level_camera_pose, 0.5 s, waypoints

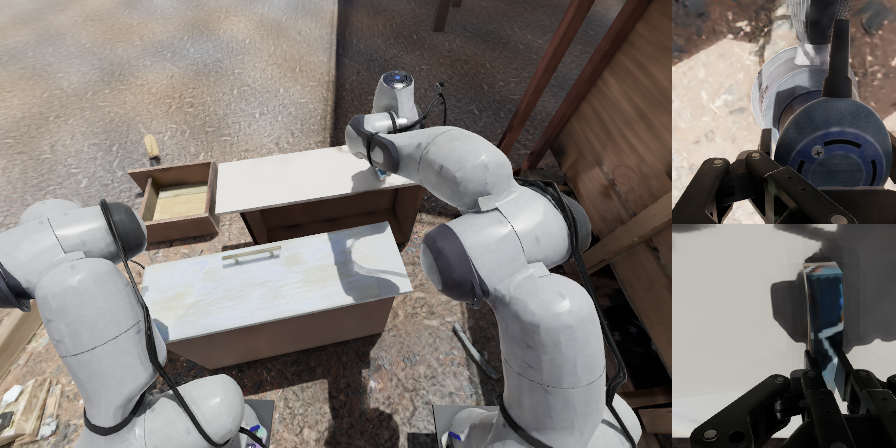R 106 712 743, -4 97 25, -98 0 -18, 16. L -715 996 311, 4 100 -1, -92 3 -38, 75. Camera 1111, -3 82 57, 100 4 0
R526678436496597525402500482016 L321749328504600499408503462075

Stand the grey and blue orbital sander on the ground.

R527678435496597525402500482042 L322750328500600500409500459088
